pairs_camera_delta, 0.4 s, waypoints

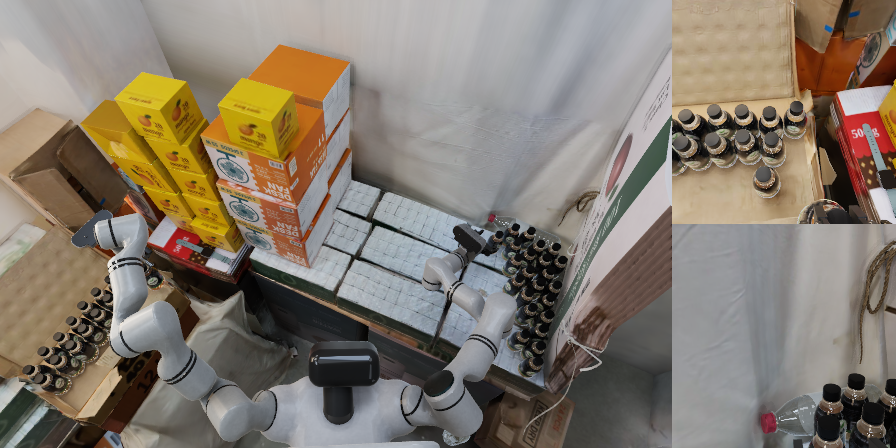R 499 51 1343, 71 -29 64, 65 63 -42, 58. L -526 111 1090, -31 29 91, 54 -73 42, 24. Camera 1303, -2 -54 -84

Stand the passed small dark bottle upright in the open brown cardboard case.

R: position x=+8 y=-2 z=+5 rotation rx=+0.2 ry=+1.8 rz=+2.4 grip=+1 | L: position x=-11 y=+0 z=+1 rotation rx=-0.4 ry=-1.6 rz=-2.7 grip=-24
